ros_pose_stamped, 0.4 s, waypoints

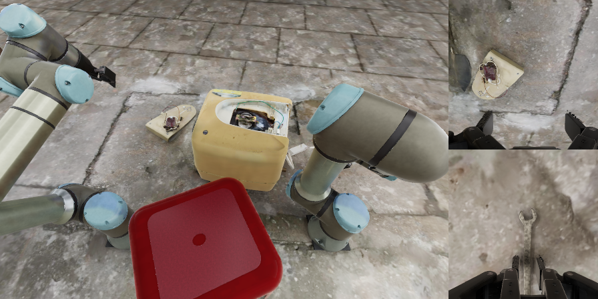R 296 -490 22, 0 0 -100, 64 77 0, 22. L 383 452 422, 49 -1 -87, 0 100 -1, 88. Camera -271 1 888, 61 1 -79, 1 -100 -1
right_pose: {position: {x: 0.2958, y: -0.4905, z: 0.0221}, orientation: {x: 0.339, y: 0.941, z: -0.002, w: 0.002}}
right_gripper: {position: 0.0223}
left_pose: {position: {x: 0.3828, y: 0.4524, z: 0.4223}, orientation: {x: -0.003, y: 0.968, z: -0.006, w: 0.253}}
left_gripper: {position: 0.0876}

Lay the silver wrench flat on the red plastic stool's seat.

right_pose: {position: {x: 0.2942, y: -0.4888, z: 0.0140}, orientation: {x: 0.339, y: 0.941, z: -0.001, w: 0.002}}
